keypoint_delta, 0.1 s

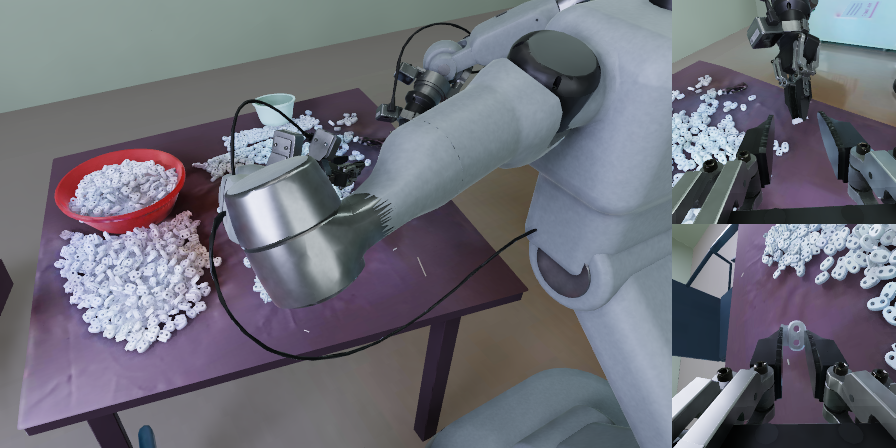R 100 664 971, -46 57 -68, -23 66 71, 18. L 34 580 888, 52 34 79, 84 0 -55, 33. Camera 784, 0 64 77, 100 0 0

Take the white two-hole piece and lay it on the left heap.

R500499493471458499480460480 L500500500504500497496500502
